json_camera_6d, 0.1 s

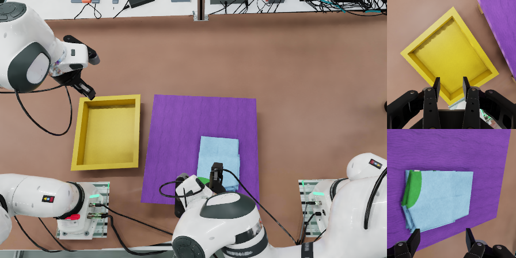R 86 160 765, 24 -20 95, 3 -98 -21, 70. L -367 -121 795, 2 33 95, 82 54 -21, 40. Camera 1043, -3 -32 -95
{"right": {"position": [0.086, 0.160, 0.765], "rotation": [-0.969, -0.080, 0.232, 0.031, -0.977, -0.209], "gripper": 0.070}, "left": {"position": [-0.367, -0.121, 0.795], "rotation": [0.576, -0.777, 0.253, 0.817, 0.539, -0.206], "gripper": 0.040}}

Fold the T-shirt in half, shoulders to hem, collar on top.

{"right": {"position": [0.128, 0.134, 0.745], "rotation": [-0.991, -0.024, 0.135, 0.024, -1.000, -0.003], "gripper": 0.082}, "left": {"position": [-0.367, -0.122, 0.795], "rotation": [0.576, -0.777, 0.255, 0.817, 0.538, -0.207], "gripper": 0.040}}
